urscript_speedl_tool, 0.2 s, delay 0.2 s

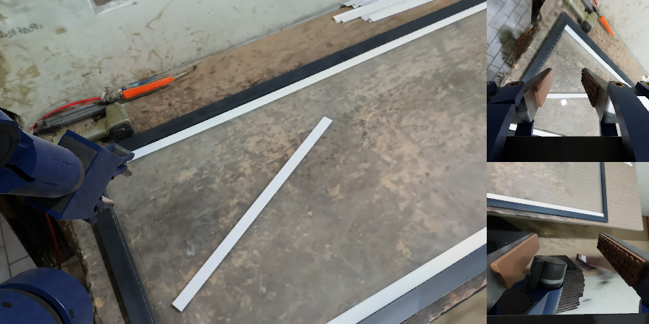R 756 429 176, -3 83 56, 85 -27 46, 75. L -202 485 277, -8 90 43, 48 -35 81, 41. Camera 754, -3 84 54, 100 4 0

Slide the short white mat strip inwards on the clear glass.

speedl(in_tool([0.000, 0.000, 0.000, 0.00, 0.00, 0.00]), a=5) # right
rq_move(1) # right
speedl(in_tool([-0.125, 0.068, 0.103, 0.25, -0.01, -0.78]), a=5) # left
rq_move(112) # left
